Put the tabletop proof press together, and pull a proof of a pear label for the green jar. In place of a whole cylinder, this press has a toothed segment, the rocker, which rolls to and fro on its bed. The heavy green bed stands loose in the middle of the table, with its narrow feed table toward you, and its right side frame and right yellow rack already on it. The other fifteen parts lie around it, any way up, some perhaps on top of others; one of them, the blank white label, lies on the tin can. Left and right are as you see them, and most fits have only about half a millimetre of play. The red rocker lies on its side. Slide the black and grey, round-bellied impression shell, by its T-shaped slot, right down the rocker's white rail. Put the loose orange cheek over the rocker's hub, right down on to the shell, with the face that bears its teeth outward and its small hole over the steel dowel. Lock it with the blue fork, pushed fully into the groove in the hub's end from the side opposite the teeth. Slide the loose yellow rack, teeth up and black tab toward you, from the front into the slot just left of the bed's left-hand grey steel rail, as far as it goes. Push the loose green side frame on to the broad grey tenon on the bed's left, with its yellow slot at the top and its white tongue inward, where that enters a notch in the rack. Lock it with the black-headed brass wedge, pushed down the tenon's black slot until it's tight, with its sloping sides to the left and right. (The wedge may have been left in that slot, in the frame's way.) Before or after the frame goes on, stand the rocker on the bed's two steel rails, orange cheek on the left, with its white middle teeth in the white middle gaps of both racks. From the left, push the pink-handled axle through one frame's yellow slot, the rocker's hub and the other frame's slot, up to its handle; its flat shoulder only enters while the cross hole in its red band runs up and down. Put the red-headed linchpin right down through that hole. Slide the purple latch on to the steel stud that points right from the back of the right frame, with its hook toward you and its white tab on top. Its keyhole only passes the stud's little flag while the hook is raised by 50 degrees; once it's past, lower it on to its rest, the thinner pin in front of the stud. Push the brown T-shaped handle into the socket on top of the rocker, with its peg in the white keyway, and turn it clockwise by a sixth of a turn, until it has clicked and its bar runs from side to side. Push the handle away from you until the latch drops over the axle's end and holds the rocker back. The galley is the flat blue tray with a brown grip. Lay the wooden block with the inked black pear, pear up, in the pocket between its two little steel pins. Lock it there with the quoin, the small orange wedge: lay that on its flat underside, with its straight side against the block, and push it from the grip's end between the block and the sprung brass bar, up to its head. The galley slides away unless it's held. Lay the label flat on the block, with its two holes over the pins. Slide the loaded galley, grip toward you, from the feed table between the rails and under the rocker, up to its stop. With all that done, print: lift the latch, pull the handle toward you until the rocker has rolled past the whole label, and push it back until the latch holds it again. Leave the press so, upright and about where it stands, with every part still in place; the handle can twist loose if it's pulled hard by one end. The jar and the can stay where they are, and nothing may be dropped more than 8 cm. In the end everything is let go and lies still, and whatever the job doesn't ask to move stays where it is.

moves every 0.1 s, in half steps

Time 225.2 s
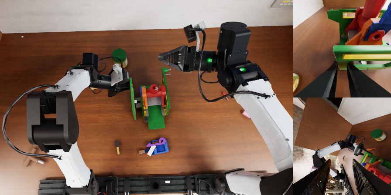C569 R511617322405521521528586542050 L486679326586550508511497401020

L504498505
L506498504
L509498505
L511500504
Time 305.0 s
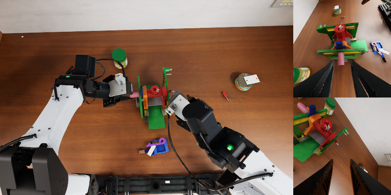C569 R537649303489563577564445554039 L485661309575565514510511401037

R552484535459518513500 L490494507
R552482535460518510500 L493494508
R553480537462518509500 L494494507
R555480541464518508500 L496494506
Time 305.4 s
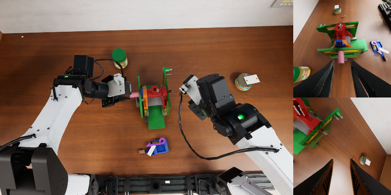C569 R549650308500581559572459556039 L484661309574565515510511401037

R557482542464516508500 L497494508
R559484541463516506500 L499494507
R559486541465516505500 L500498504
R560492542464516504500
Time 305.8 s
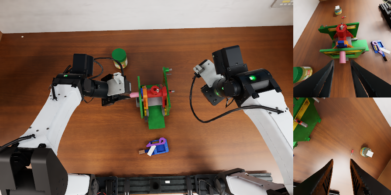C569 R561650314507593537579472554039 L484660310574565515510513401037

R564498543466516503500
R561518540468516502500
R557532537470514503500
R541530527477510502500
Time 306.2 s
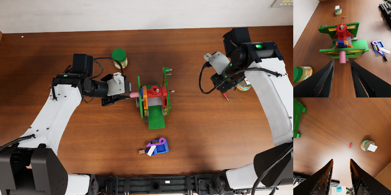C569 R572655319512598516584482550039 L484660310574565516510513401037

R538538524481510502500
R537544522483510501500
R543558522478512501500
R534540515485508501500
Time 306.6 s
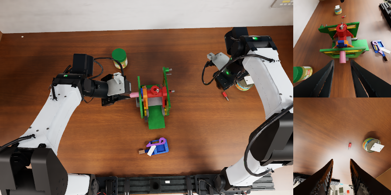C569 R578664323513599503587487547039 L484660310574565516510513401037

R534540515485508501500
R538542520485508501500
R543554522479510499500
R535548512482508500500
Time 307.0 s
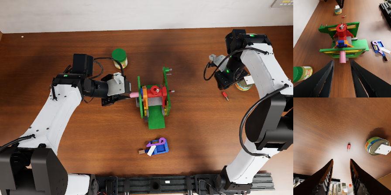C569 R583674325512599492590492544039 L484660310574565516510513401037

R532536511486508498500
R531524514490508498500
R534524515490508498500
R531526510490508498500
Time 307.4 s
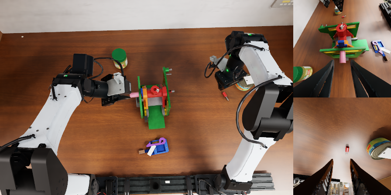C569 R586679327512598486591495541039 L484660310574565516510513401037

R526520508492506497500
R522512505494506496500
R520510506495506498500
R522510505495506498500
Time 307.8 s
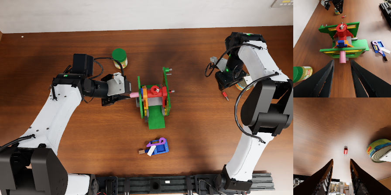C569 R588682328512598482591496540039 L484660310574565516510513401037

R522512505495506498500
R521512503492506497500
R520508504495504498500
R517504503
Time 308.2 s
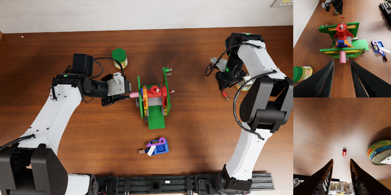C569 R589685328512597479592497540039 L484660310574565516510513401037

R514500502
R514498502
R514498502
R512498503
R512500501
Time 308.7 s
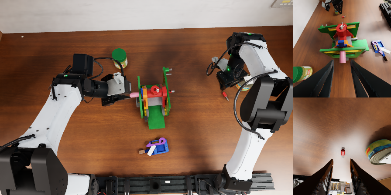C569 R590684329512597480592497539039 L484660310574565516510513401037

R506500499
hold
hold
hold
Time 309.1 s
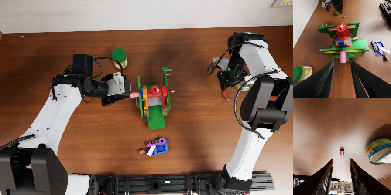C569 R591684328513597479592496538039 L484660310574565516510513401037

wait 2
R503514496
R504526494
R505538487497500499500
R504542480
R502536481
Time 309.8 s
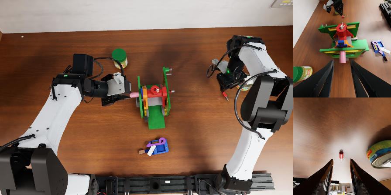C569 R591688328513597479592496538039 L484660310574565516510513401037

R503532483
R502524486
R502522486494498501500
R500524487494498501500
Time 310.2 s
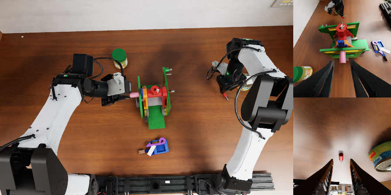C569 R592691327513597478593496538039 L484660310574565516510513401037

R500528487494498501500
R500526487494498501500
R500524487494498501500
R498520487495498503500
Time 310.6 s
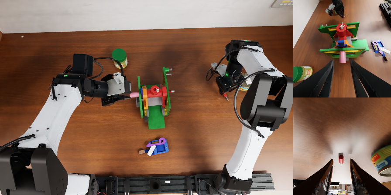C569 R592693326513596476593497538039 L484660310574565516510513401037

R499516489
R500512491
R498510492
R496512491
R496510491
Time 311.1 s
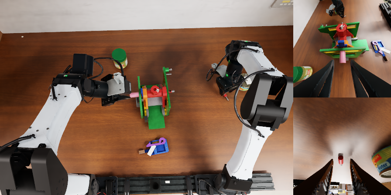C569 R593694326513596476593497537039 L484660310574565516510513401037

R497510493
R497506495
R497504499
hold
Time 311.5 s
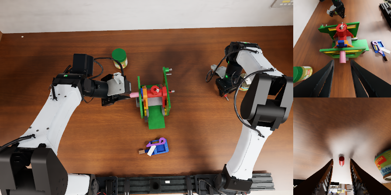C569 R592695325513596475592498538039 L484660310574565516510513401037

hold
hold
R498500501500500500460
R498500501500500500460
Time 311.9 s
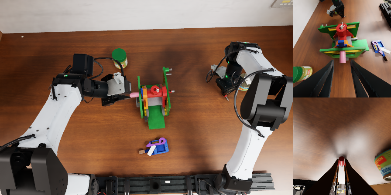C569 R592695325513596475592498539012 L484660310574565516510513401037

R498500501500500500486
R498500501500500500489
R500500500500500500489
R500500500500500500489
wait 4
R501494502
R501488502
R498474505506500499490
R496458506509500500490
R485442505516496506490
R476426505523494511490
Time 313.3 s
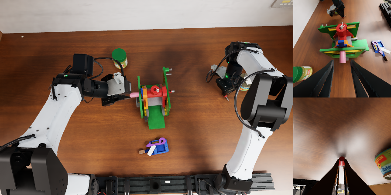C569 R592693324512596476592499539011 L484660310574565516510513401037

R460418504534490520490
R447422505539486526490
R433430499537482531490
R425438496536480534490
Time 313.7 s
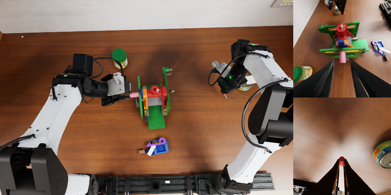C569 R586685324502600493590501544011 L484660310574565516510513401037

R419440496535478537490
R418440495535478537490
R418438495538478538490
R417438493538478538490
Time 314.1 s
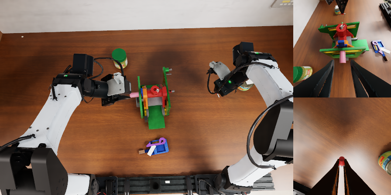C569 R576680323485598510585507553011 L484660310574565516510513401037

R415436494538476538490
R415436494536476538490
R414436492536476538490
R413436490537476540490
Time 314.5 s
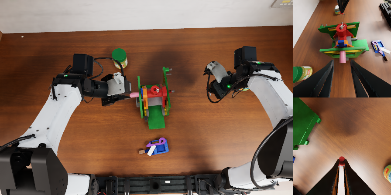C569 R565674323468591524578511562011 L484660310574565516510513401037

R414436487539476539490
R414436486537476540490
R414434483536476538490
R414434483534476539490
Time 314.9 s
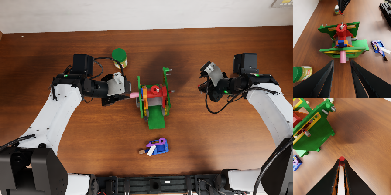C569 R554668323450579537569510572011 L484660310574565516510513401037

R415434480535476541490
R415434478535476541490
R417436475532476540490
R416434473529478542490
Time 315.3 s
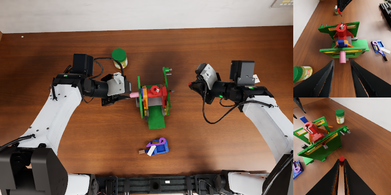C569 R543661323434560545559504581011 L484660310574565516510513401037

R420436471526478541490
R427442468521480539490
R443454469512484530490
R451464472507486525490
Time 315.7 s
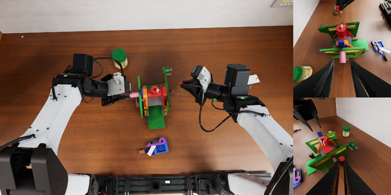C569 R534656321422543546551500586011 L484660310574565516510513401037

R456470477508486523490
R458474476508488521490
R469480477503490516490
R476488478499492512490
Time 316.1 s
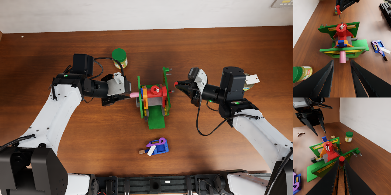C569 R529654320417534545547499588011 L484660310574565516510513401037

R479490483501494511490
R477494484502494510490
R480500485497494508490
R482506486494496507490
